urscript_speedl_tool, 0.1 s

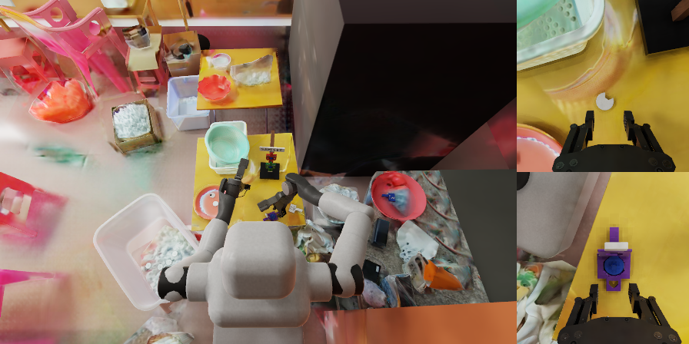R 95 1356 466, -21 97 -12, -44 2 90, 37. L -77 1341 612, 12 88 46, 97 0 -26, 36. Camera 1414, 0 89 46, 100 0 0

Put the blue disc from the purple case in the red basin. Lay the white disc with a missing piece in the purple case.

speedl(in_tool([0.000, 0.000, 0.000, 0.00, 0.00, 0.00]), a=5) # right
rq_move(123) # right
speedl(in_tool([-0.020, 0.001, 0.041, 0.00, 0.00, 0.00]), a=5) # left
rq_move(125) # left
